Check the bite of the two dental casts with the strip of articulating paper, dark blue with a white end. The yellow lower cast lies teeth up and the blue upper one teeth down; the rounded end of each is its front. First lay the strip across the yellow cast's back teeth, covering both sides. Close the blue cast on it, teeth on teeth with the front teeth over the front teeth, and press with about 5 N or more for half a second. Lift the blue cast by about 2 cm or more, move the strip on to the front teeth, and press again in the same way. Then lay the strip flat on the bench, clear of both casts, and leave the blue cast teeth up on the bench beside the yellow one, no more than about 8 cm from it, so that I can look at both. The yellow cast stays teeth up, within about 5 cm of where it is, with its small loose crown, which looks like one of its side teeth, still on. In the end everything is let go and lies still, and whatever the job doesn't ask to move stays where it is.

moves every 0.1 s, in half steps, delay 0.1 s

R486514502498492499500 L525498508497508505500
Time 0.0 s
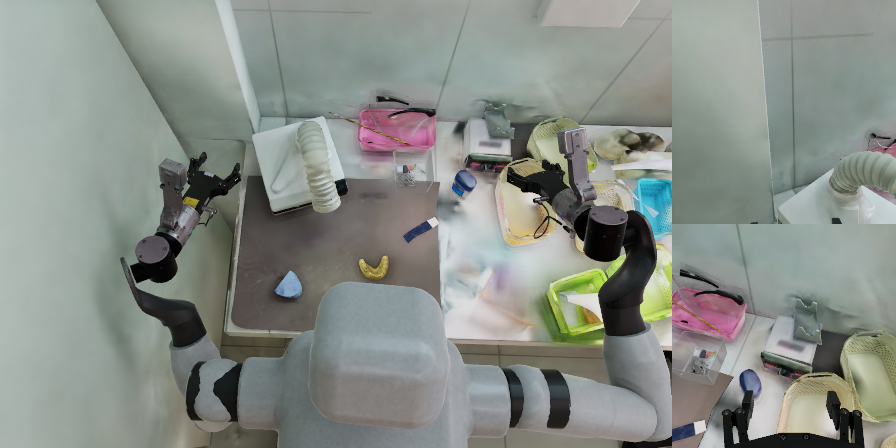C569 R598744374481559578597501523071e630734253 L437742379532527591594500466071e435768258

R474528505498482499500 L552496516494516510500
R460548507495470497495e538422502 L588490525490528517500
R452564507492464494495e540410518 L611488531488536522500
R451574503490458488493 L621482530487542527500
R450566506492456488495 L620484526485544529500
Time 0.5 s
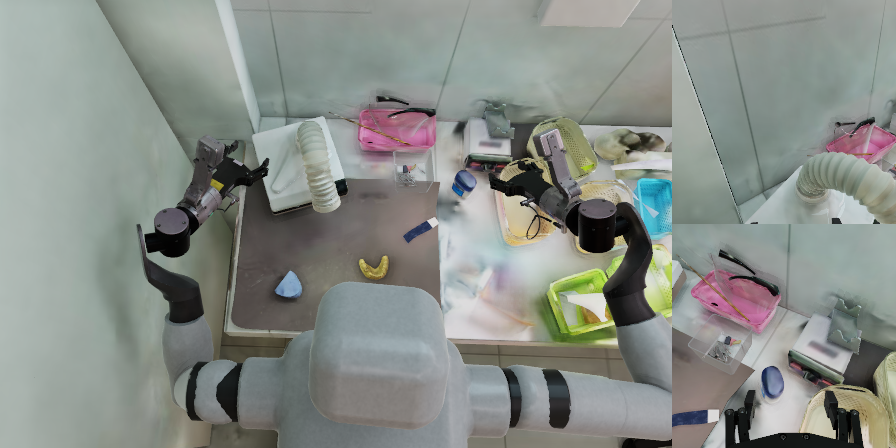C569 R588753376464562570589500546066e635723255 L456741384547539579584508447071e425763270

R455550504492458486494 L608484515484542532500
R457536504493458483500 L598484508483540534500
R459524503493458483494 L583484499480540533500
R463522500493460483500 L573484494478538533500
R468516499493460483495 L560488485478538533500
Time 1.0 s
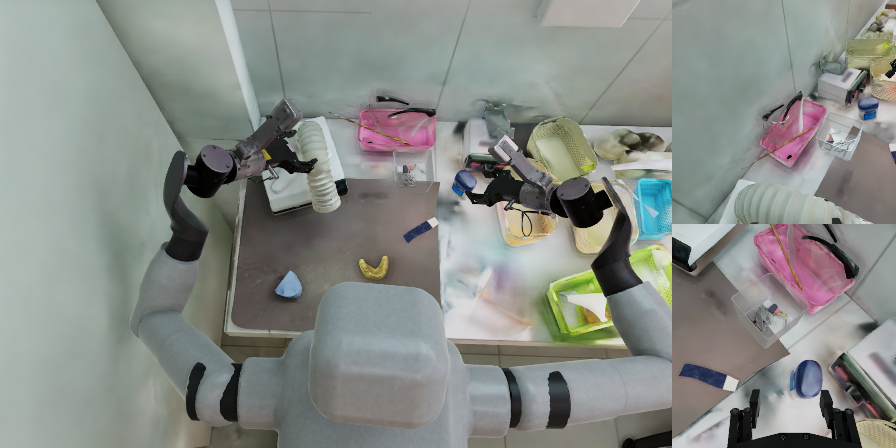C569 R576766375450573547564494577057e635721269 L483739385558565549555514417071e412742298

R472514496493460481500 L552490477478538533500e486364583
R474512495491460484495 L539494468478536531500e494366566
R473512491492458486500 L527498461478536533500
R477514492492458488495 L519506449478538531500
R478516489491456490500 L513510444480540531500
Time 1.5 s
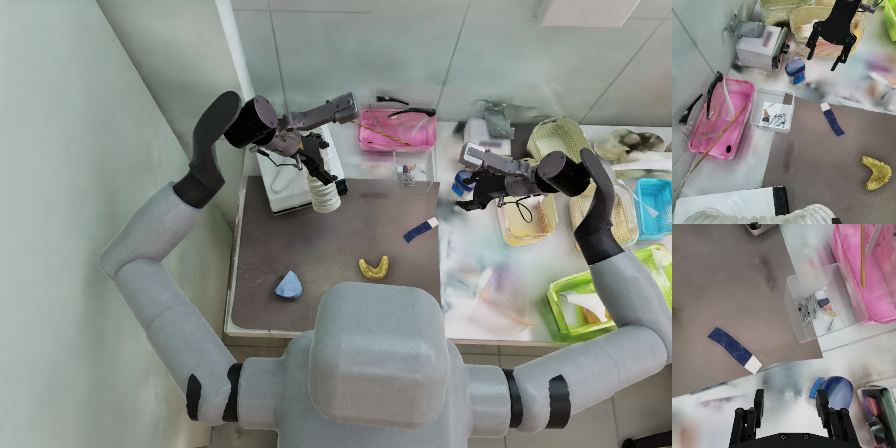C569 R570771371449584521529494595050e631722283 L496739374549587512519502402071e410711316

R478520489492456492495e479480558 L498520434482540532500
R479522491493456496500e481464557 L490528426484542532500
R483524492493456498495 L476542415490544532500
R483526492496456499500 L466554408494544531500
R483528492496454501495 L458566402501544527500
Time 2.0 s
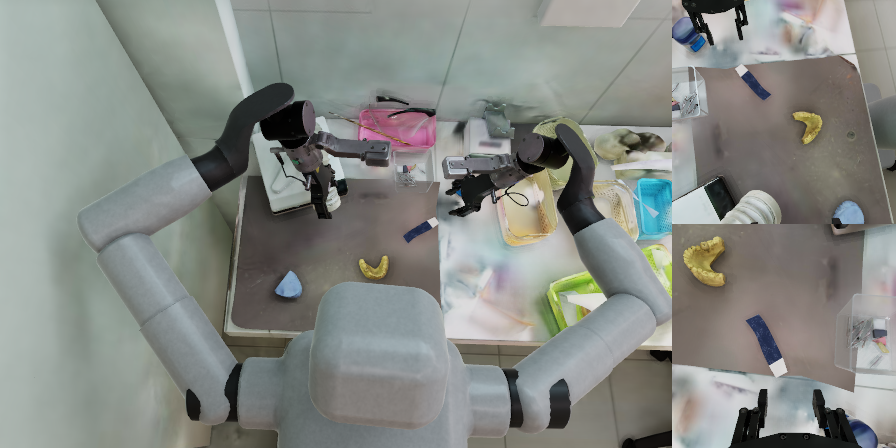C569 R564777367449586494488500599044e625716297 L494747354523596484482488402071e414683318

R486530494497454503500e460440565 L451574406507542523500
R489530497499458502500 L446580411514538521500e476480475
R491530496501460502500 L444584418520536519500e478476475
R491526496501468502500 L437584424524532520500
R496520499500476500500 L438584428526528518500
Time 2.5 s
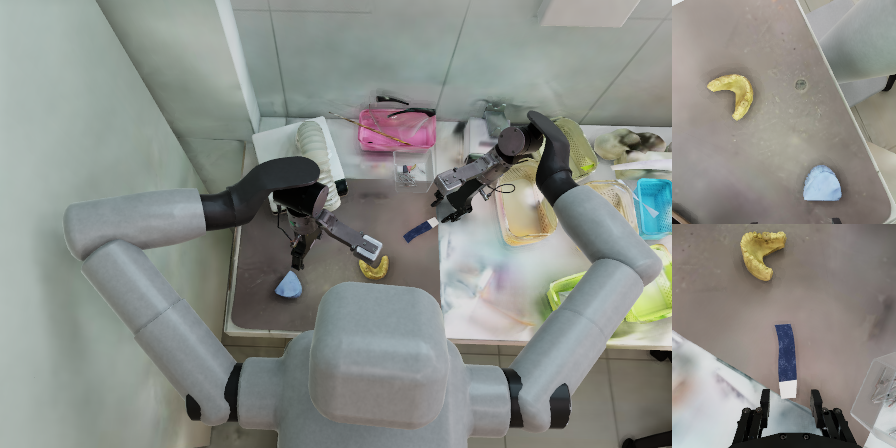C569 R558785364451583472451500587040e615706311 L482767334499600493452493412071e411678314

R498510501500488500500 L452568439519520515500
R502504501 L463552450514514513500
L483528476508508506500
Re497486503 L495510483
Re497486503 Le504490501
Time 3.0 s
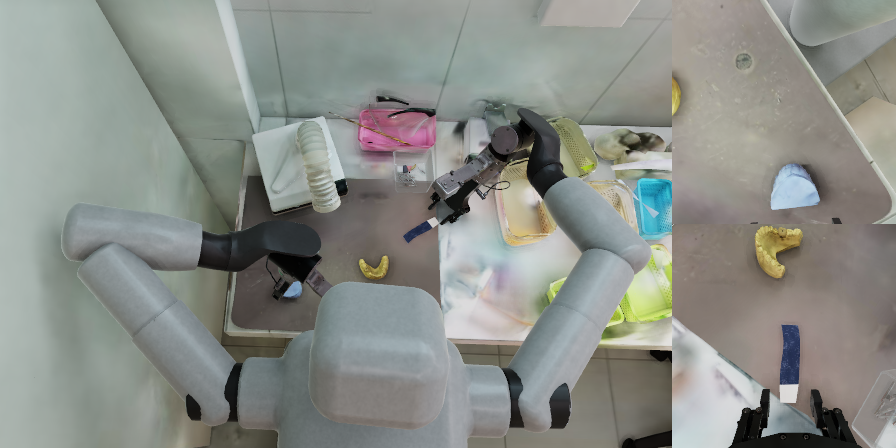C569 R558787364453583468444500583040e611703315 L472780323488599508441500419071e409680313

R504500501 Le504490501
hold
hold
hold
R496520499 L505520495
R491542498500502500500 L507542490
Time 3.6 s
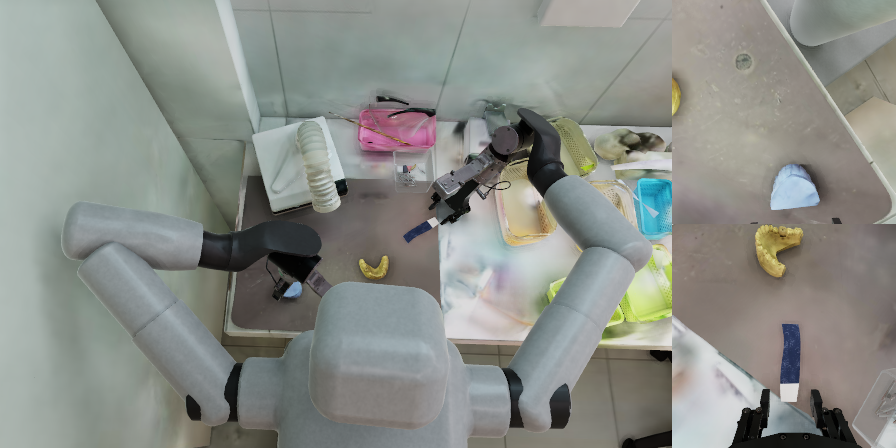C569 R558787364453583469444500583040e610702315 L473780323489599509441501419071e410679314

R494552493 L504552486
R498546494 L503552489498502501500
R501530496e484496511 L500548494
R501520498e486488510 L495544497
R506514500 L490534503
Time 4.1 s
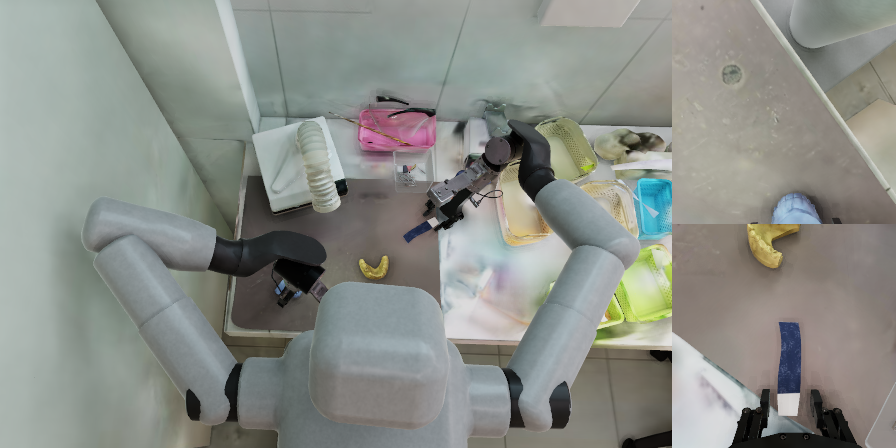C569 R556796363453582469445500583040e608705317 L474792321489599509440501420071e413686318

R502512501 L489528505
R500508500 L493516504
R499506498 L496506501
R501504498
R501504498
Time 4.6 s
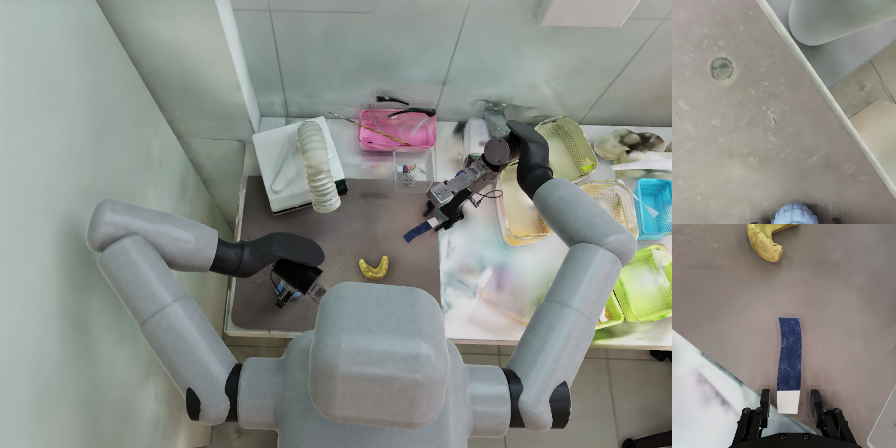C569 R557797364453583469445500583040e606705318 L472796322489599509440500420071e413689319

R501504498
R501504498
R501504498
R501504498
R501504498
R501504498
R501504498
R501504498
R501504498
R501506498499500498477 L500500500500500500460
R501510498499500498477 L500500500500500500460
R499510498500500500485 L500500500500500500460
R499508498 L500500500500500500460
R501508498e493492506 L500500500500500500460
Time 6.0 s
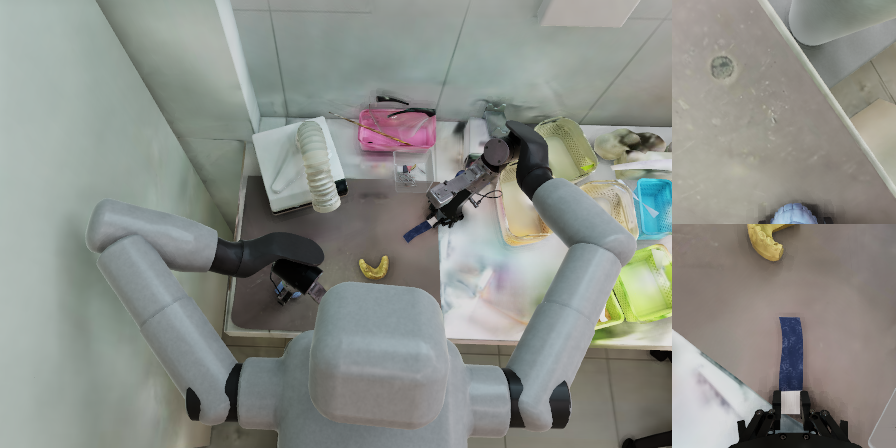C569 R557798364453583469444500583018e606705318 L472796322489599509440500420056e413689318

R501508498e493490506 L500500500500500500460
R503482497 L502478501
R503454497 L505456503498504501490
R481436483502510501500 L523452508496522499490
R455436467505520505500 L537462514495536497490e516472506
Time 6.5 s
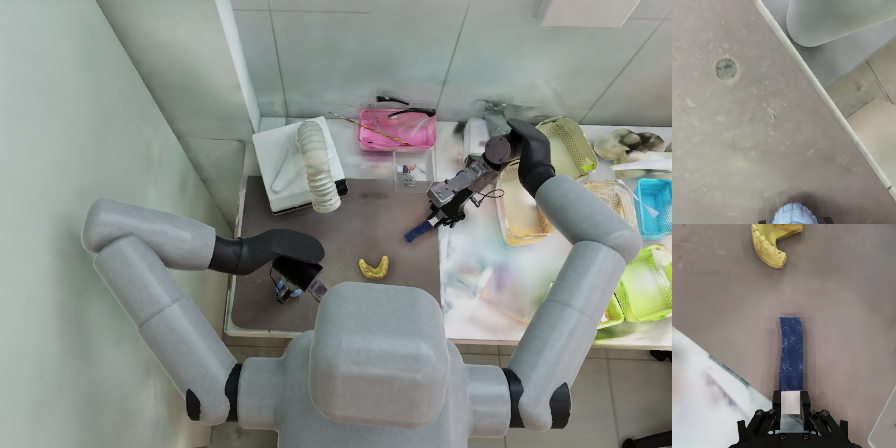C569 R556794363453583470446500584018e608701316 L473791322489599507437499422056e413686318

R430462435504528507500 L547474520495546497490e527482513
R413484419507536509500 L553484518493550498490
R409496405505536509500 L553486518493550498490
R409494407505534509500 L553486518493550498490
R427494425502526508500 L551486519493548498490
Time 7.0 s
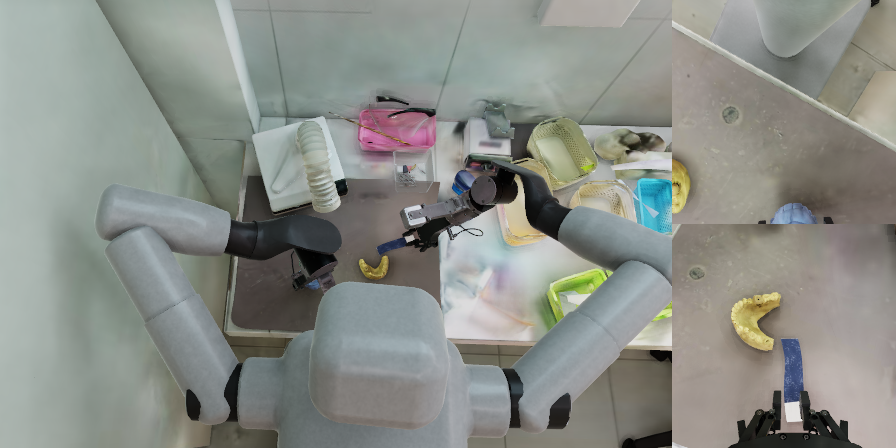C569 R537788347442581491475493597018e622693305 L486786325495600504411497455056e420681321

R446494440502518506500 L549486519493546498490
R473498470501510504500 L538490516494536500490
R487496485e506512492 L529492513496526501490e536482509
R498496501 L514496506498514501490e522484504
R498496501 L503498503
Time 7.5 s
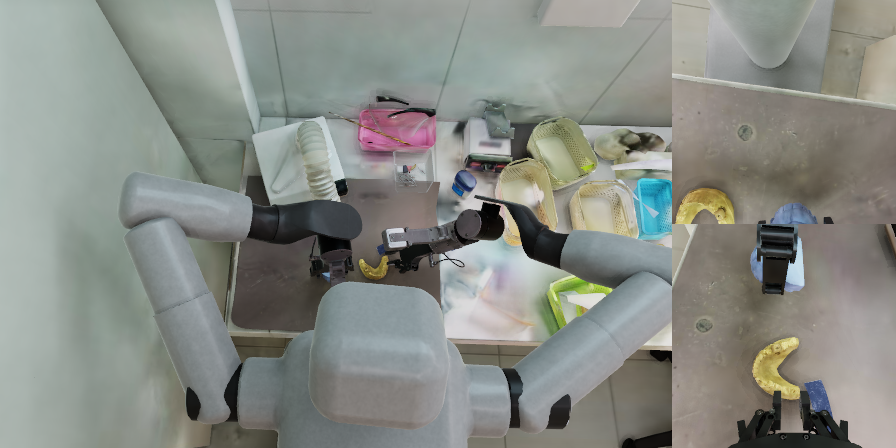C569 R528788337439579499487492599018e625695300 L496784329497600499401496486056e428678325

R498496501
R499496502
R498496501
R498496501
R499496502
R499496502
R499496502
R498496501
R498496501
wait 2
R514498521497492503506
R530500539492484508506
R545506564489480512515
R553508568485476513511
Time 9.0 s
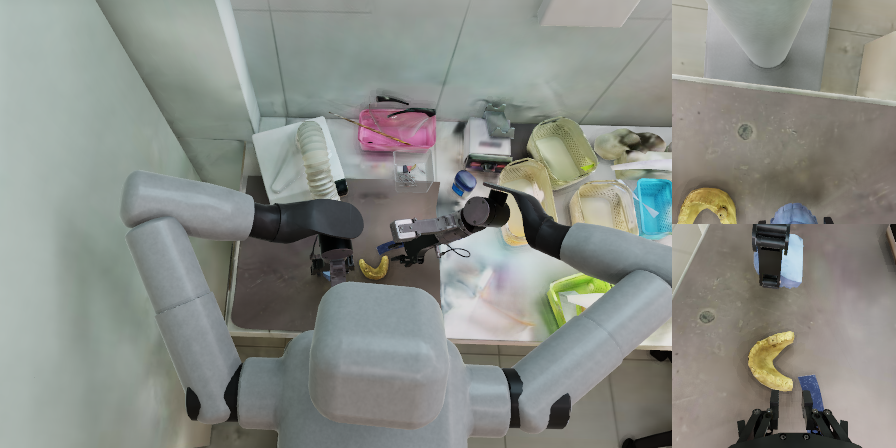C569 R531787341435576489478495597024e624696302 L496784329496600499401496487056e429677325

R539520556490484509510
R522532535495492504500
R507538510
R502538506
R498528501e496524501
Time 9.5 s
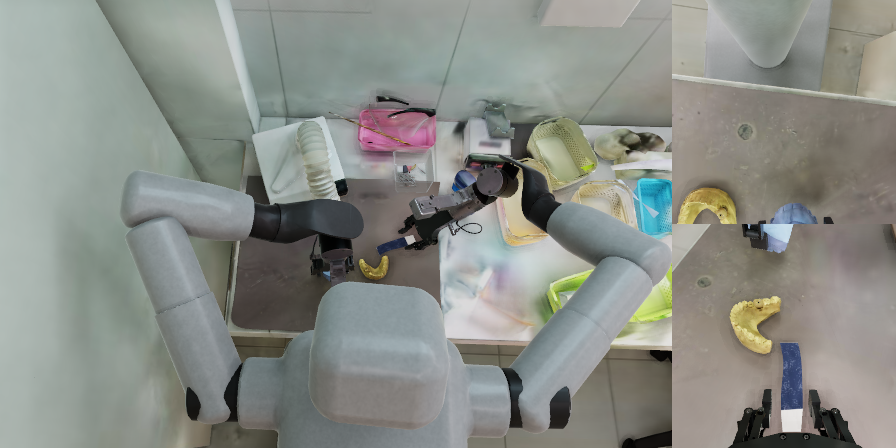C569 R538793350433571477468500595036e617702309 L496784329496600499401496487056e429677325

R500520500e499520498
R500514500
R502514499
R498508501
R500504500
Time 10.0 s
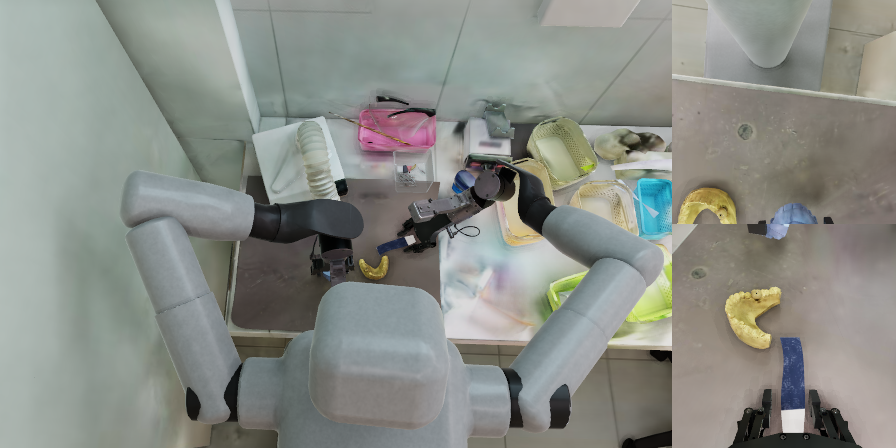C569 R538797350433571477468500595036e616705310 L496784329496600499401496487056e429677325

hold
hold
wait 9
R502506499500500500481
R502508499500500500481
R501508498499500498487
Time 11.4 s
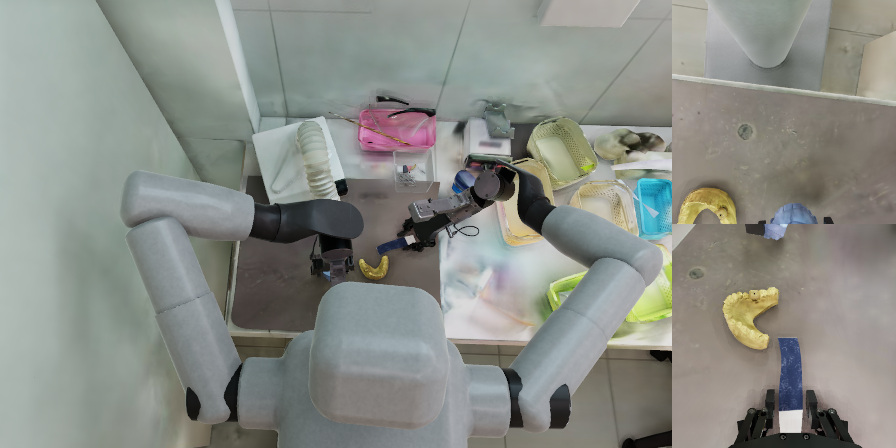C569 R538797351433570477468500595025e616705310 L496784329496600499401496487056e429677325

R502508499
R502508499
R501508498
R503508497
R503506497
R503506497
R503508497
R503508497
R503506497
R503506497
R503508497
R503508497
R503506497
R503506497
R503508497
R503508497
R503506497499500498495
R503506497499500498495
R503508497
R503508497499500498506
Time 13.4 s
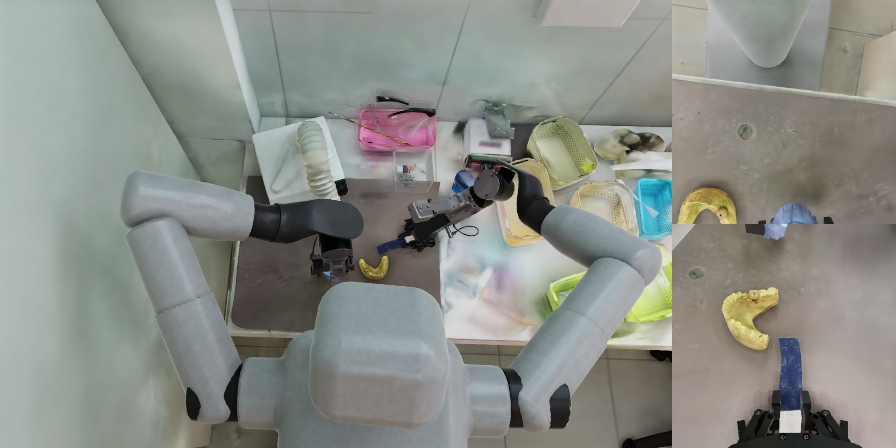C569 R538798351433570477468500595019e616705310 L496784329496600499401496487056e429677325

R503506497
R503506497
R503508497
R503508497
R503506497
R503506497
R503508497
R503508497
R503506497
R503506497
R503508497
R503508497
R503506497
R503506497
R503484497
R503462497
R493442491503504503500
R479436485505508505500
R462460463507516509500
R447482446510522514500
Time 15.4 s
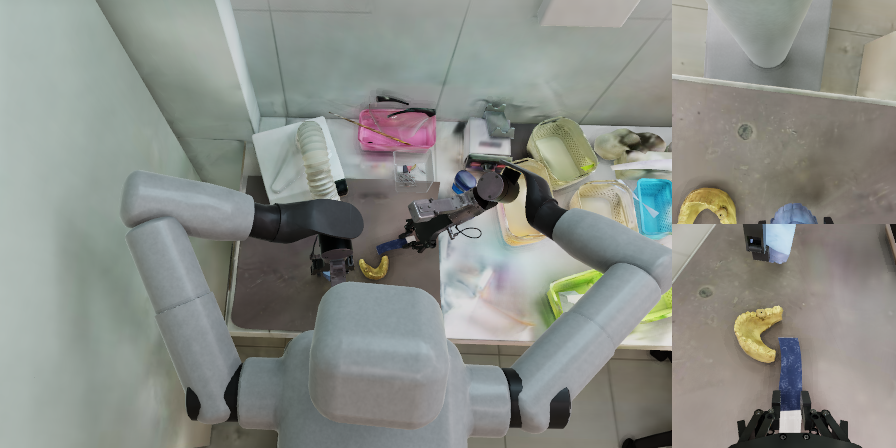C569 R536789348431570482473498596019e621701305 L496784329496600499401496487056e429677325

R454496438508520512500
R461500444505516509500
R477498469501508504500e516516477
R491498484e507512488
R496494501
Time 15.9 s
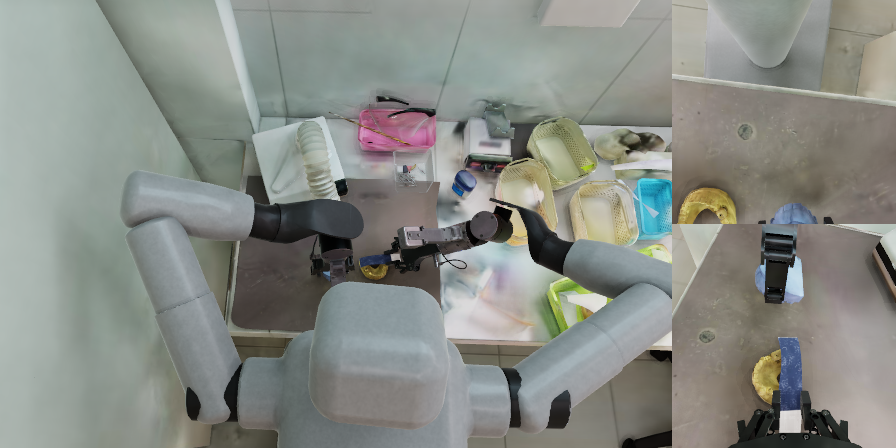C569 R527789337425566495487492599019e628702297 L496784329496600499401496487056e429677325

R498496501
R498496501
R498496501
R498496501
hold
R500508500
R502520499
R502524499
R501520498
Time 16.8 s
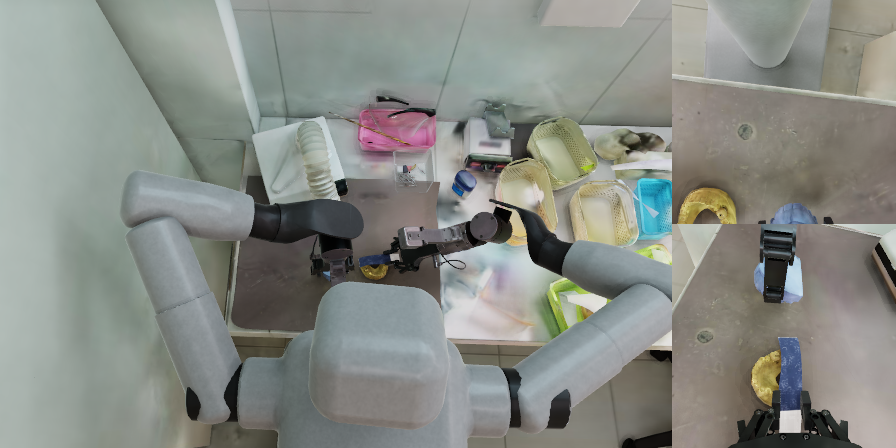C569 R527790337425566496487491599019e628704297 L496784329496600499401496487056e429677325

R500512500500500500518
R502506499500500500518
R502504499500500500513
hold
hold
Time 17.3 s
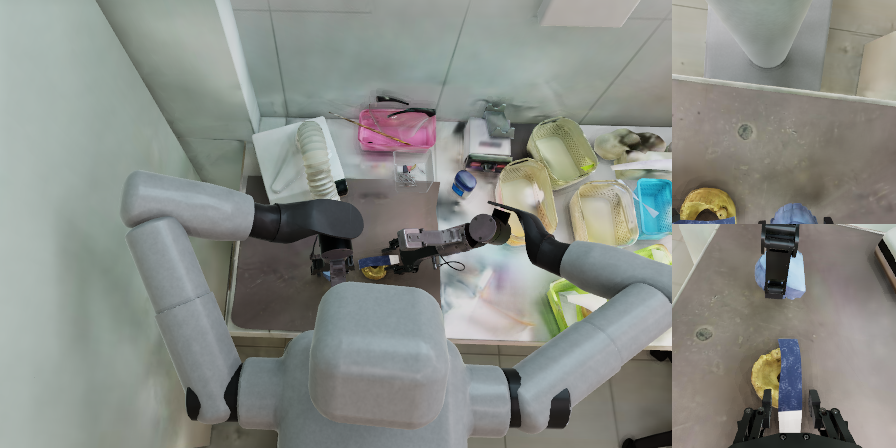C569 R527792337424565496486491599036e627705297 L496784329496600499401496487056e429677325

hold
hold
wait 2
R509506502500498506500
R515512502499498511500
R521520502497500511500
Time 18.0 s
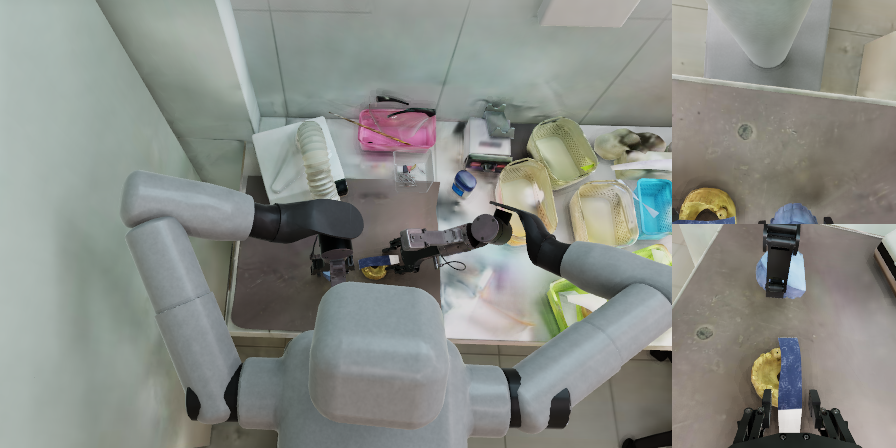C569 R527792338422563495486490599036e627705297 L496784329496600499401496487056e429677325

R521518502497500511500
R515512500498500507500
R506506500
hold
hold
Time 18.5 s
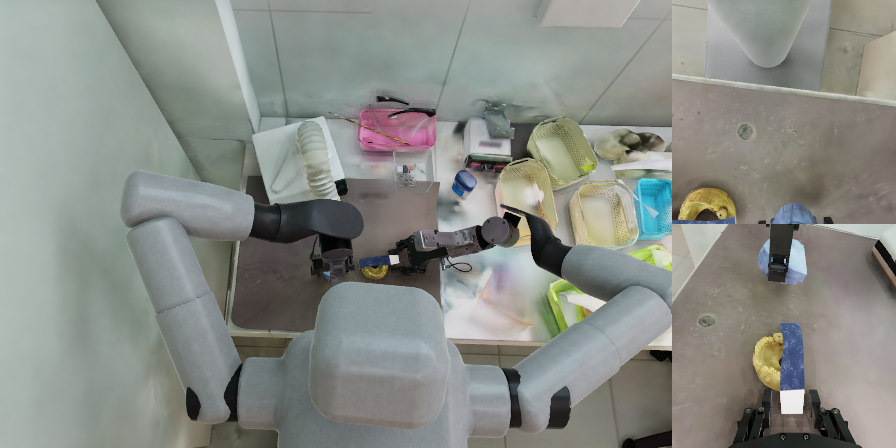C569 R531795338419558494486491599036e627708296 L496784329496600499401496487056e429677325

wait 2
L524500504
L548500507496500501490
L580502513492500500490
L602504517490500501490
L600506515492500500490
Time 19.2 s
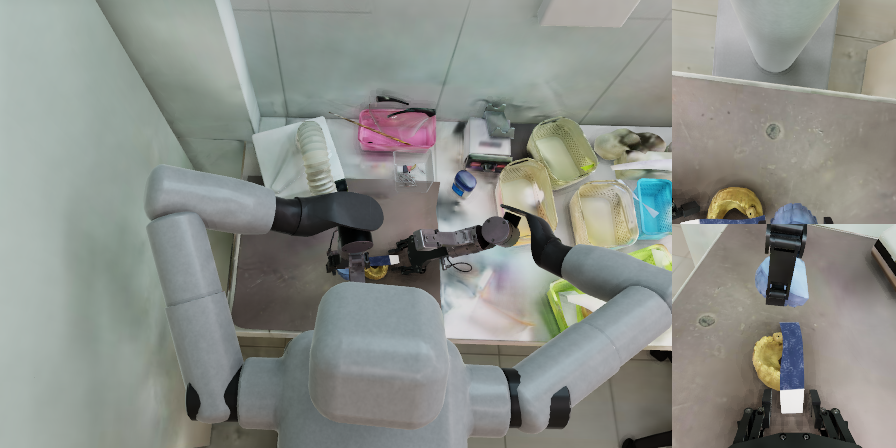C569 R531795338419558494486491599036e627708296 L507784330496600495401495487056e439679328

L587506515494500500490
L552516508e554512506
L526528503e534508503
L504526501
L500518500
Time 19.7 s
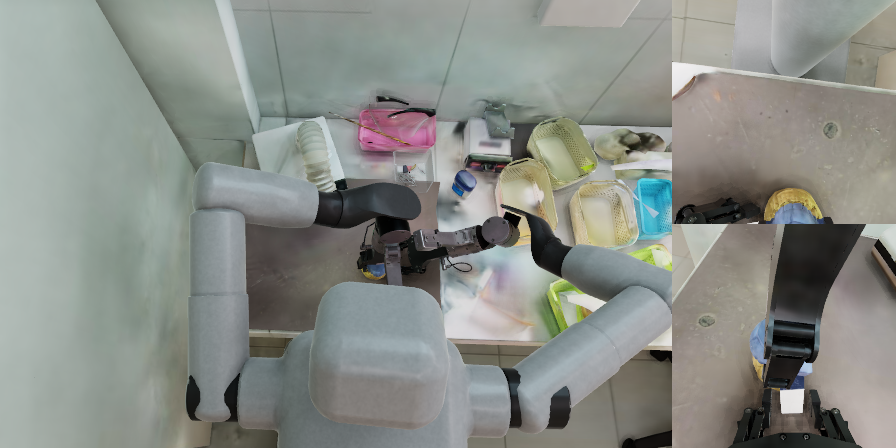C569 R531795338419558494486491599036e627708296 L522787333496600492401495487056e454684331

L501514502
L501516502
L500510500
L500510500
L500508500
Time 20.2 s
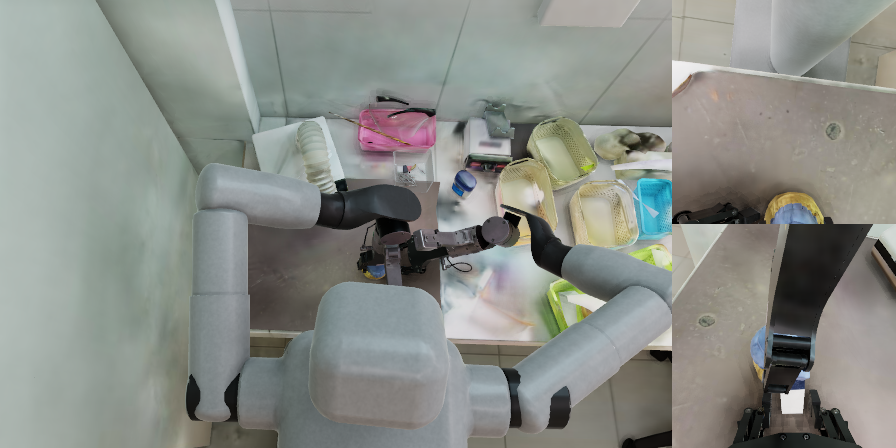C569 R531795338419558494486491599036e627708296 L522789333495600492401494487056e455684331

L500508500
L500508500
L500508500
L500508500
L500508500
L500508500
L500508500
L500508500
L500508500
L500508500
R500500500500500500478 L500488500
R500500500500500500478 L500468500
R500500500500500500485 L501454502
L499452504504500499490
R499484496496500499500 L499470502
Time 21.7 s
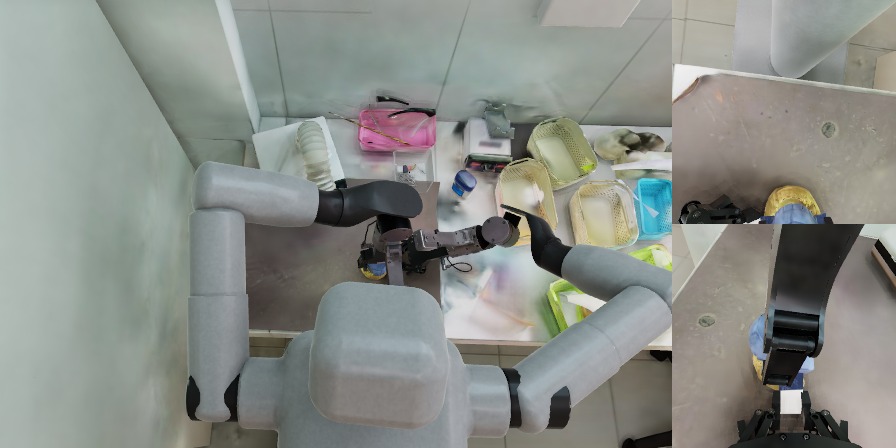C569 R531795338419558494486491599019e628708296 L522784333495600492401494487056e454682331

R500470494494500500500 L500488500
R503474481481500497506 Le507484496
R507488467467500495500 Le509482495
R505496465467500495500 L497500503
R506502471472500496500
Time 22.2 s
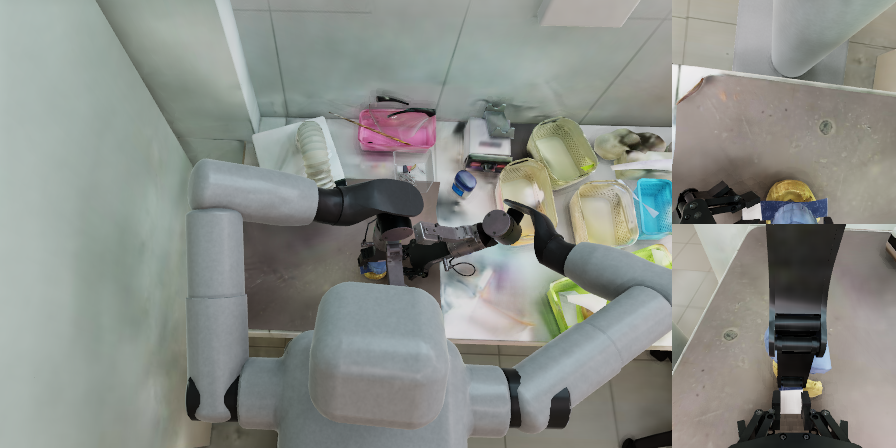C569 R531791332420558483486509599019e628706296 L522781333496600493401495487056e454678330

R503508482482500497500
R502514493493500498500
R501512496
R501506498
hold
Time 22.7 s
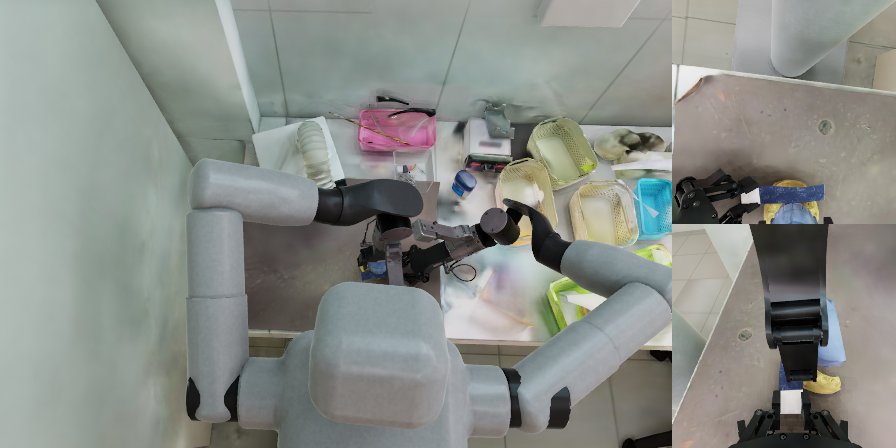C569 R532793329421557477486520597019e627707298 L522781333496600493401495487056e455678330

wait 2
L500514500504500501490
L500528500511500501490
L501534496511500503490
L500532494509500504490
L501524496
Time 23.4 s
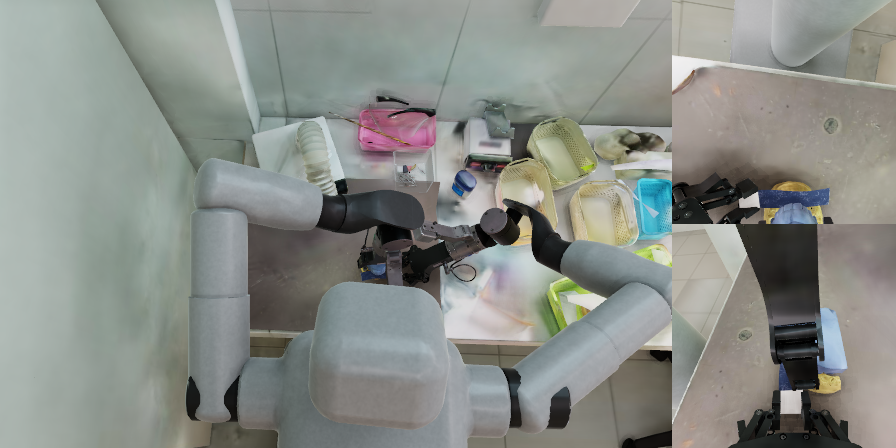C569 R532793329421557477486520597019e627707298 L522786333495600500401495486055e456679330

L498518494
L499510498e493518506
L499506498e493518504
L501506498
L500506500
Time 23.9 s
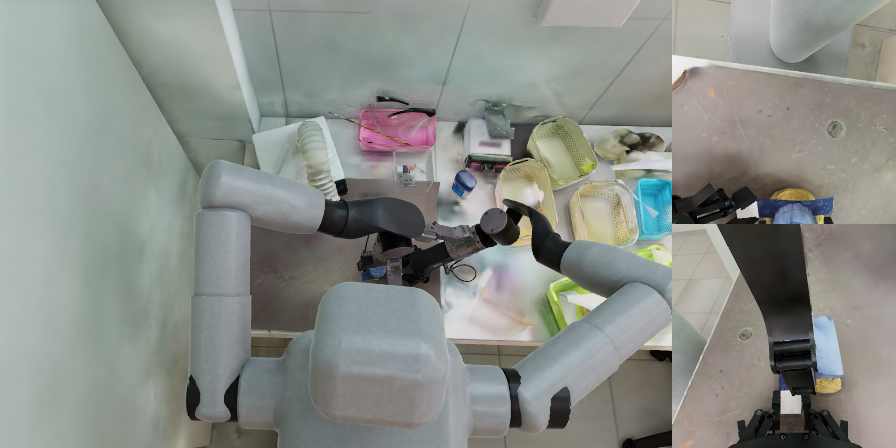C569 R532793329421557477486521597019e627707298 L522789332494600501401494487055e457681331

L500506500
L500506500
L500506500
L500506500
L500506500
L500506500
L500508500
L500510500
L500510500e495516504
L499510498e495516504
L499510496
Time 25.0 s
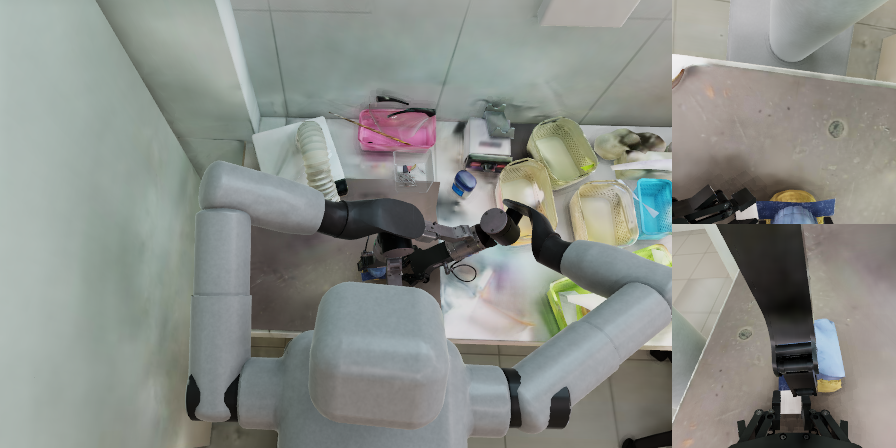C569 R532793329421557477486521597019e627707298 L522790333494600502401494487055e457683331

L499508496
L499508496
L499508496
L499508496
L499506496
L499506496
L499508496
L499508496
L499506496
L499506496
L499508496
L499508496
L499484496
L499462496
R514492498501500498500 L506440500501500489490
R527484494505500495500 L514434504502500479490
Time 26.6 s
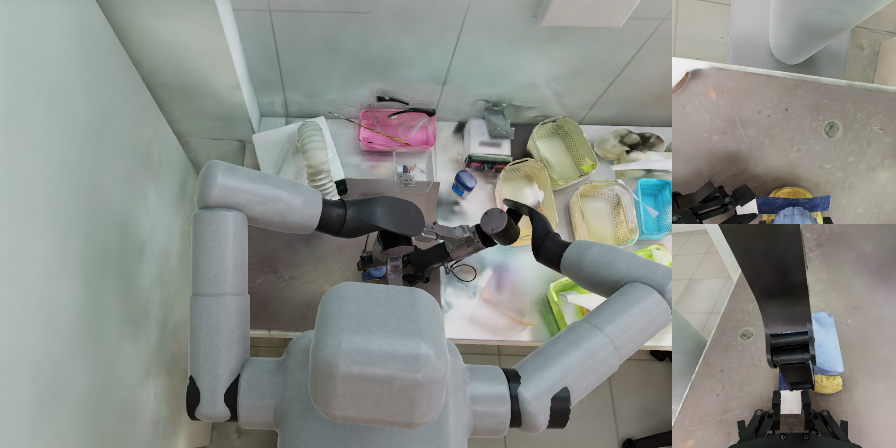C569 R532793328421557476486521597019e628706296 L522785332495600501401495487055e454682331

R563488486512500490500 L521448502505498465490
R589498477517500487500 L528462503506498455490
R607502474519502486500 L525470499505498451490
R610500471519500486500 L525472499502498449490
R606500472519500486500 L524472497502498449490
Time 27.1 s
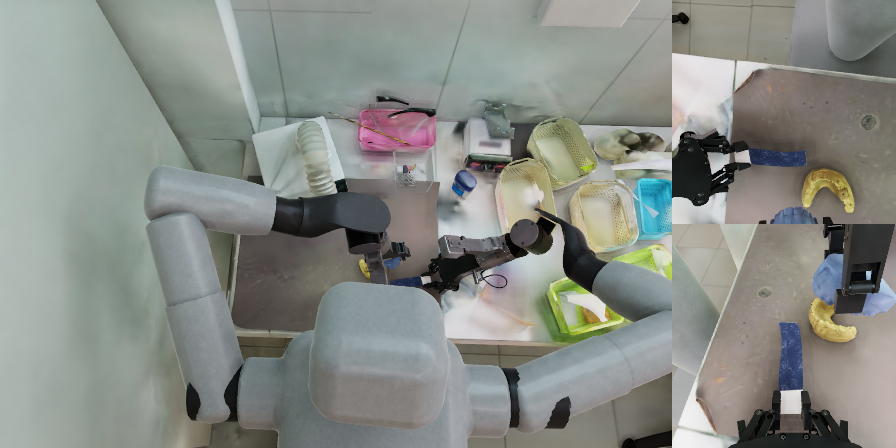C569 R551791323428567483485509599019e635701282 L529774333531595506406532487055e435681327

R597500477517502487500 L525472499502496449490
R560516485510502491500 L524474497502498449490e419560471
R529532494505502496500 L522476498503498451490e427568469
R512534497 L524476497500496450490
R507528496 L524474497502496449490
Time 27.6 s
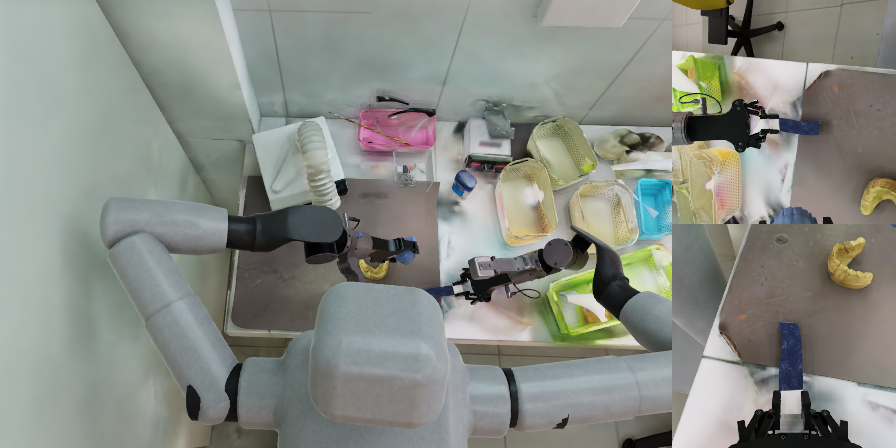C569 R567794319433573491486499599019e639699267 L536766334570570510431571489055e415693321

R503516497499500498518 L522476498503498451490
R503508497499500498518 L522478496501498452490
R502504499499500498513 L523480502501496452490
R502504499 L521482502501496452490
R502504499e500508494 L523480502503498451490e503576489
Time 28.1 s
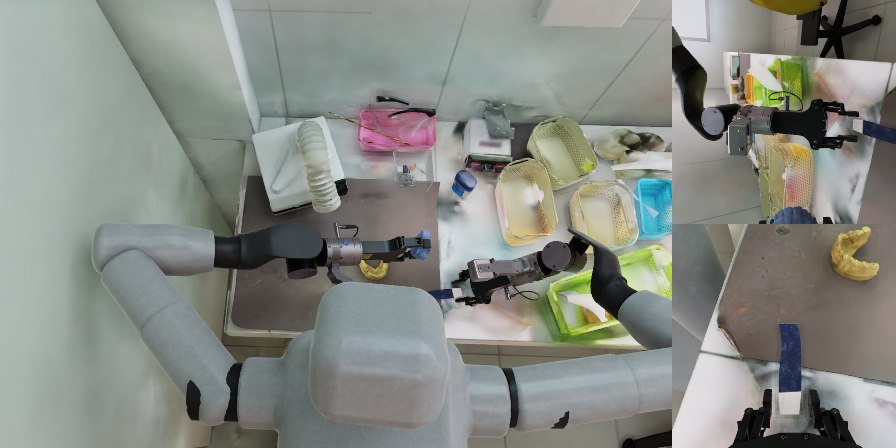C569 R568797319433574491486500599036e639700268 L544757334594530513470595491055e409706315

Re500508494 L523482502503498451490e514580490
R503504497 L525480501500498450490
R503504497 L527480499500498450490
R502502499 L527480501503498451490
R502504499 L527482501504498455490
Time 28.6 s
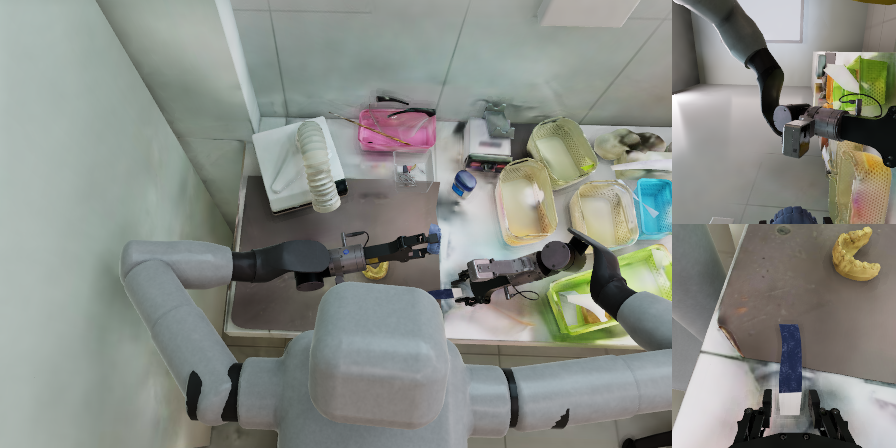C569 R568797319433574490485500599036e639701268 L549749334598485515516599495055e414724314

L521486500503500466490
L516490500501500475490
L509496502500500485490e519530493
L506502500e506516492
hold
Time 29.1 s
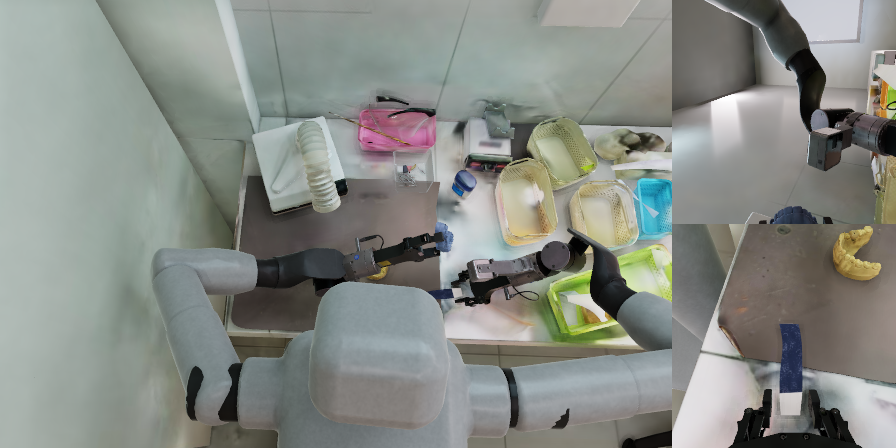C569 R568797319433574490485500599036e639701267 L553746334591462515539592497055e423735314

hold
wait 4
R509478502501502502500
R515454502
R510430514502504514510
R502418520503508526510
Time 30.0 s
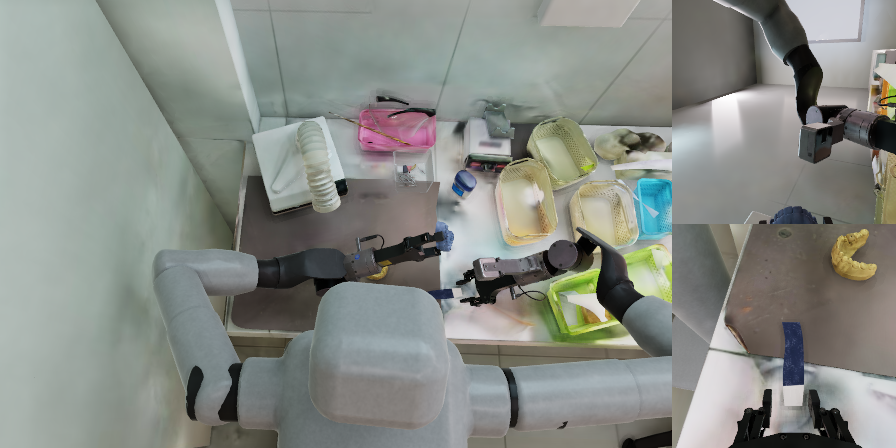C569 R570794318433574490486501599036e640700264 L553746335591461515540592497055e423735314

R499418527504512536512
R494418531506516544507
R494422531505516546510
R493424527503516549507
R492426525503516549510
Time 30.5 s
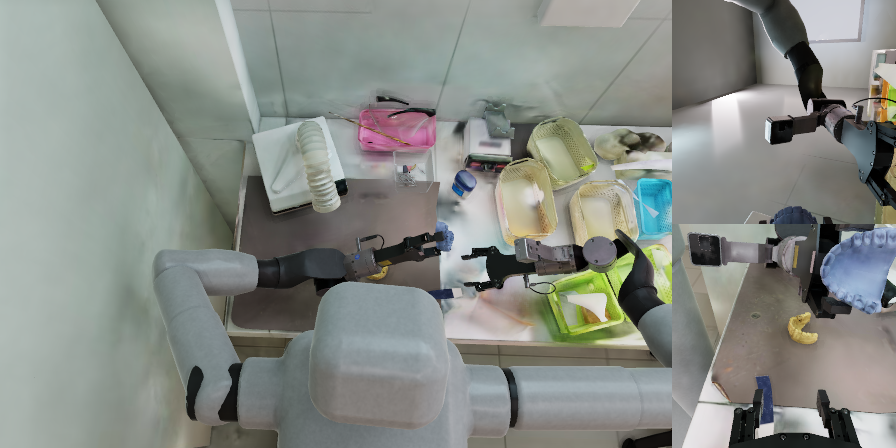C569 R567769326409542502500494600054e640699259 L553746335591461515540592497055e423735314

R492426523503514547507
R491430521502514545509
R489432522502512545506
R492448515502510535506
R493464510501506525500
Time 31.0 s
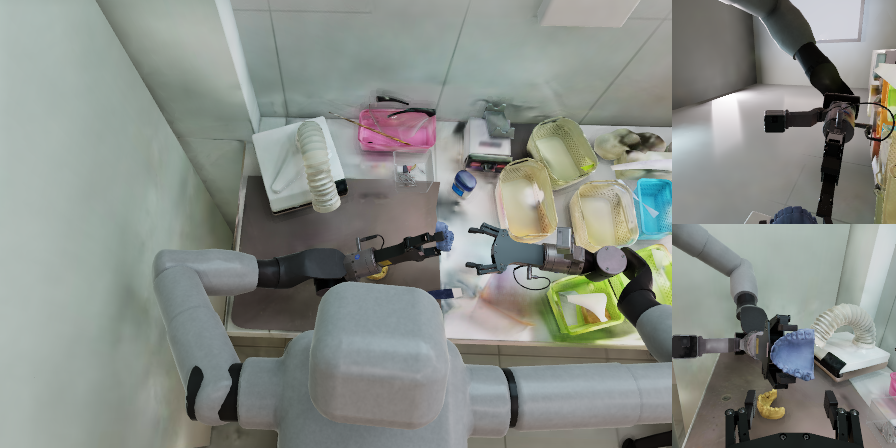C569 R565750333401500516516494599067e640700262 L553746335591461515540592497055e423735314

R497482503500502515500
R497496497
R499500498
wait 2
R477496500502502499500
R455494502
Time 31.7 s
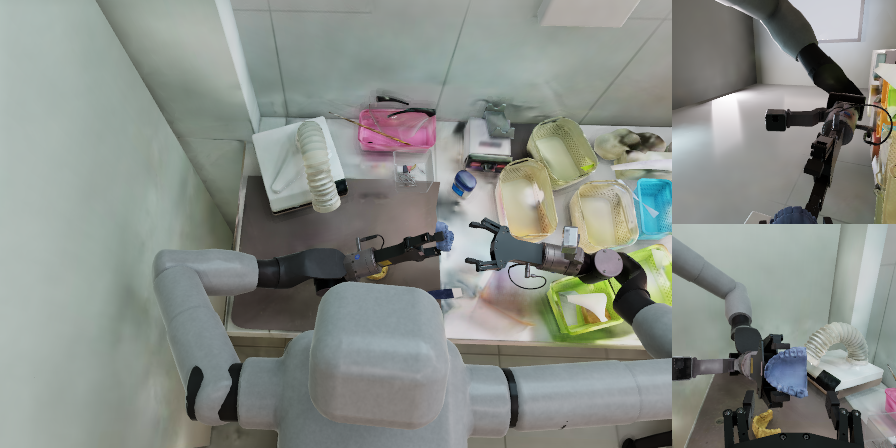C569 R564747334402492518519495598070e640701263 L553746335591461515540592497055e423735314

R445492503
R446492507
R455494504
R466494503
R482496503500498500460
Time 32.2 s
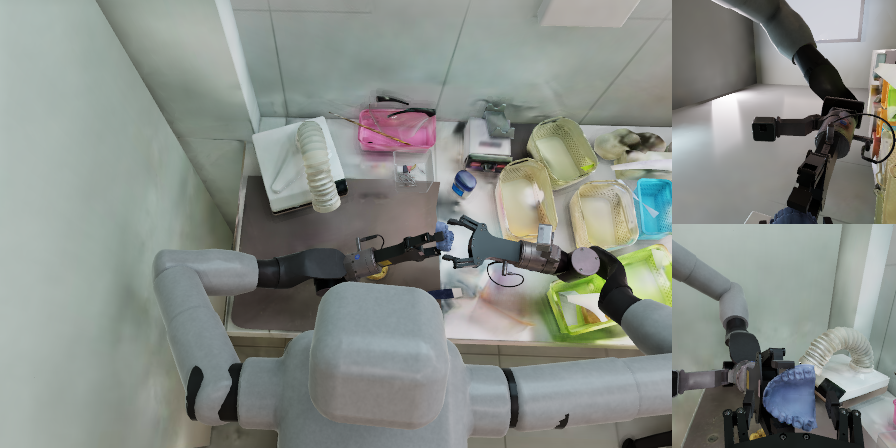C569 R553746335402492519519494598070e639701266 L553746335591461515540592497055e423735314

R494496500502498499460
R498496501502500499460
R498496501502500499460
R498496501500500500460
R498496501500500500460
